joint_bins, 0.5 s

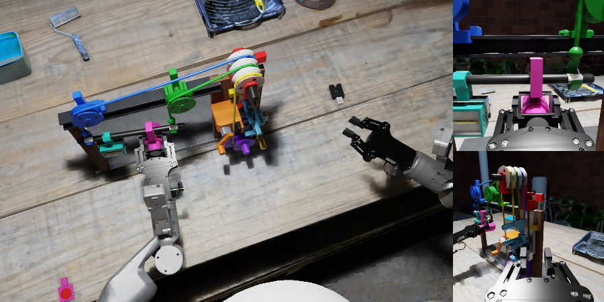R joints 84 104 -118 -106 88 -40 41, 396 -333 287, 73 66 17, 67 -74 0, 23. L joints -34 33 74 -101 -30 -15 56, 531 68 213, 96 -14 25, -15 -99 0, 44. Camera 119 34 1067, 37 -12 -92, -31 -95 0

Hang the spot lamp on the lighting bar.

128 128 128 128 128 128 128 88 130 127 129 133 130 124 128 0
